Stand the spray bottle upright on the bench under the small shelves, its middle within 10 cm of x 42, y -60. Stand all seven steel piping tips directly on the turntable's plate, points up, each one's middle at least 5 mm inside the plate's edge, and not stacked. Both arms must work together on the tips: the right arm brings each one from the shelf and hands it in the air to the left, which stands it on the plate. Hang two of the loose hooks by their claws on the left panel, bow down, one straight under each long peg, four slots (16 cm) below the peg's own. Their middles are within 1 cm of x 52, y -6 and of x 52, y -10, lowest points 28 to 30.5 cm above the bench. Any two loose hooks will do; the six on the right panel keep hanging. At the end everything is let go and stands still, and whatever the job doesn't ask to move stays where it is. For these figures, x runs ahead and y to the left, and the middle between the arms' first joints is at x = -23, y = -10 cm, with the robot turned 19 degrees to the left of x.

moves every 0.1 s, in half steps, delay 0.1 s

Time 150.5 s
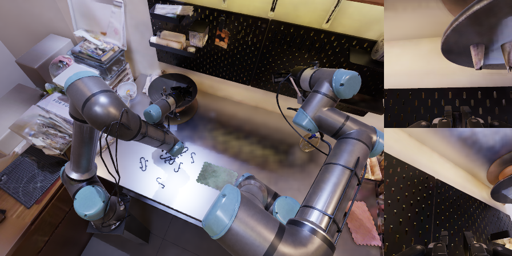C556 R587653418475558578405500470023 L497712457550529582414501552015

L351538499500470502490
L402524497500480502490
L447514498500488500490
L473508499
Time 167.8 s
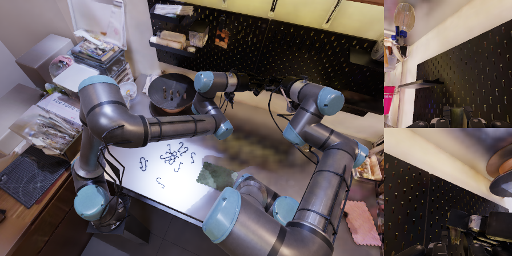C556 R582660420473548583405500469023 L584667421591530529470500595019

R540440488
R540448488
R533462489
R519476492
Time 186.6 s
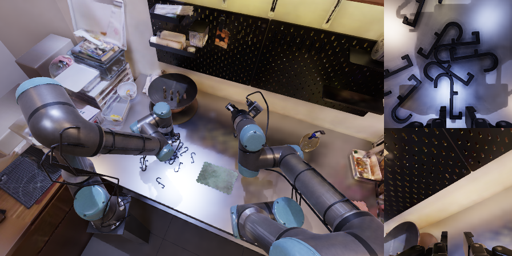C556 R551692406500554584574557464023 L470764398500600500401500486027

L500504500
L500504500
L498504500
L498504500
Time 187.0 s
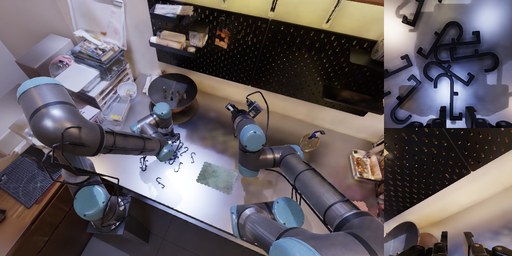C556 R551692406500554584574557464023 L470765398500600500401500486027

L500500500
hold
L500498500
L500496498
L498494498
L498494498
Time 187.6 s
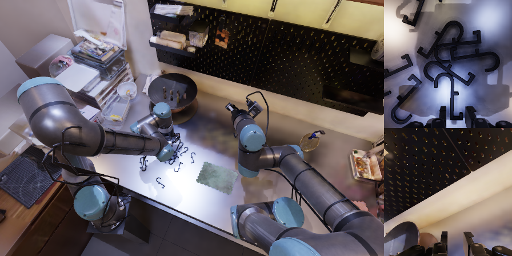C556 R551692406500554584574557464023 L470765398500600500401500486027

L500496500500500500474
L500496500500500500474
L500496502500500500474
L500496502
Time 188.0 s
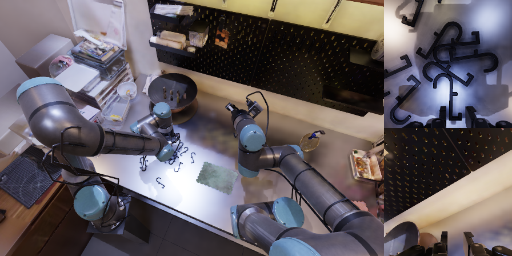C556 R551692406500554584574557464023 L470765398499600500401499486022

L502498502500500500484
L502498502502500500486
L502500500502500500486
L500500500500500500486
hold
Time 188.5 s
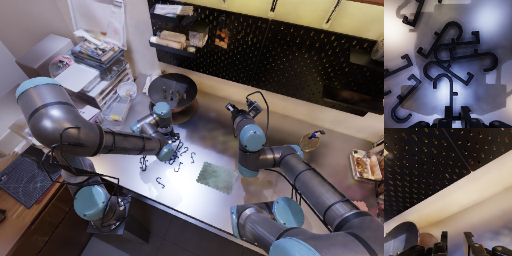C556 R551692406500554584574557464023 L470764398499600501401500486015

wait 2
L508464500501504496490
L517424505501508494490
L544406514505520485490
L570398525507532476490
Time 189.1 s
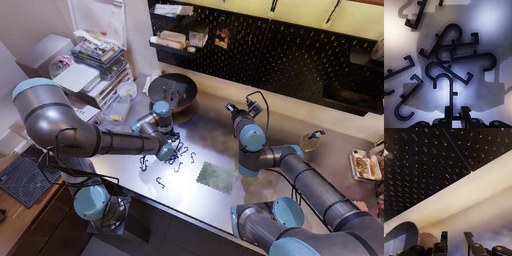C556 R551692406500554584574557464023 L471761398501600501401501487015

L590406531510542467490
L605412536511548463490
L612416539511550461490
L614420540510552459490
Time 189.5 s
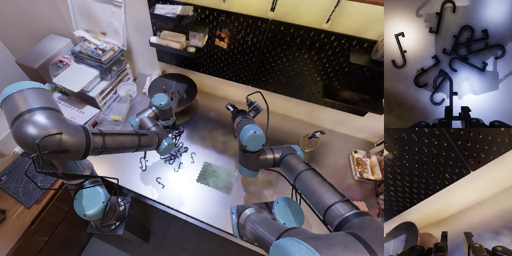C556 R551692406500554584574557464023 L480750401512599503401512503015

L616420540512552459490
L616424540512552459490
L616424540512552459490
L616424540512552459490
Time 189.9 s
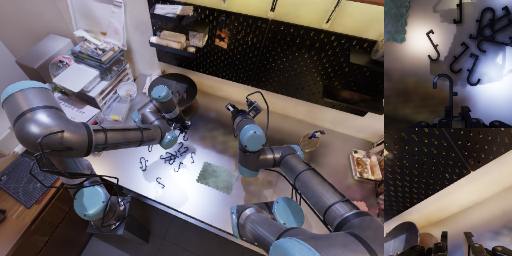C556 R551692406500554584574557464023 L494740406530595502407528525015

L616424540512554459490
L616424540512554459490
L614424538513554461490
L614424538513552461490
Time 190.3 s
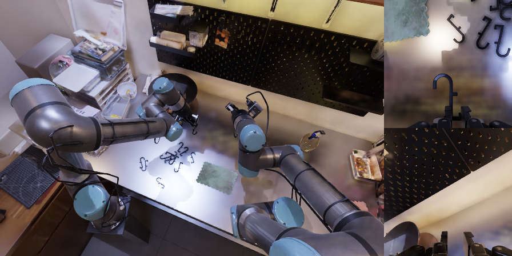C556 R551692406500554584574557464023 L508731410546589498421541546015

L614424538513552461490
L614424538510552459490
L614424540510552459490
L614424540510554459490
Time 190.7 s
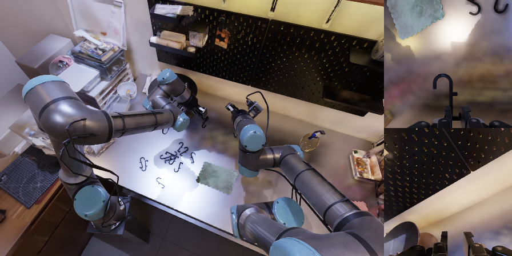C556 R551692406500554584574557464023 L522722415559580491441550563015

L618420538510554459490
L620416537512552459490
L627404532512552459490
L634396528511550461490
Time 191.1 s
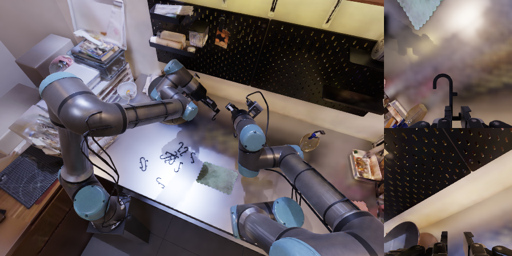C556 R551692406500554584574557464023 L537712419568570480466555576015

L639386523511548463490
L642380518509544465490
L608408511507532474490
L575436506505522483490
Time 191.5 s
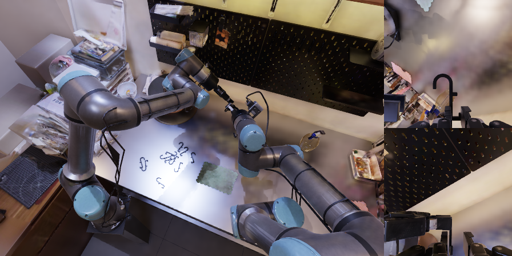C556 R551692406500554584574557464023 L553699422573560468491555583015

L541464502502512491490
L521484502501506496490
L510494500
L506498501
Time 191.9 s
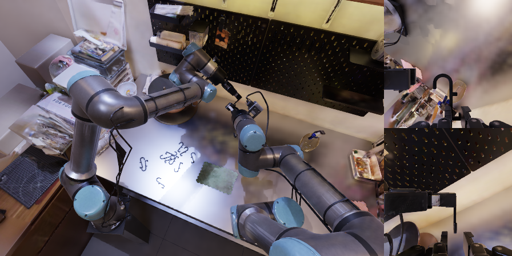C556 R551692406500554584574557464023 L559693423574557464499554584015

hold
hold
hold
hold
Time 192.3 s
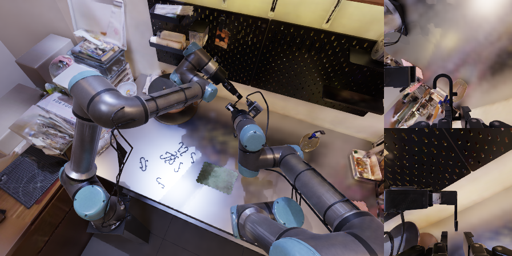C556 R551692406500554584574557464023 L560693423574557464500554584015

hold
R504502509
R507506517
R509508523
R511510526498500500500
R509510527
R507510525
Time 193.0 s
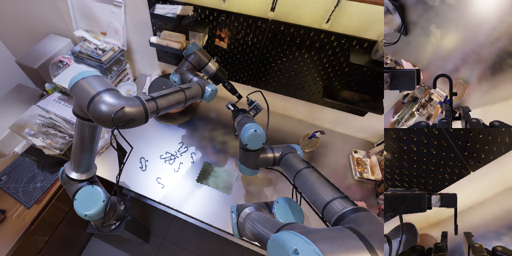C556 R552693408500555584574557463023 L560693423574557464500554584015

R505510524
R504510522
R504510522
R504510520
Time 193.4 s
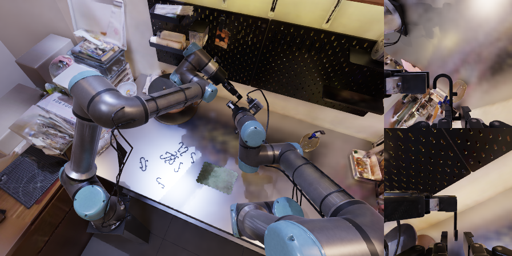C556 R553694411500555583574556463023 L560693423574557464500554584015

R503508516
R501508514
R501506514
R500506512
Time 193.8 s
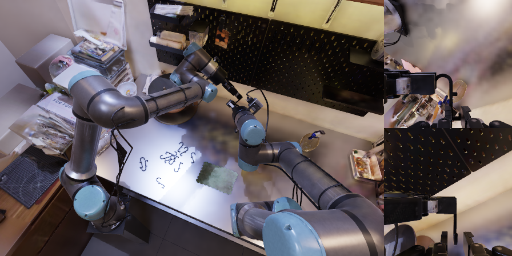C556 R553696413500555583574556463023 L560693423574557464500554584015

R500506512
R500506510
R500506510
R500506510
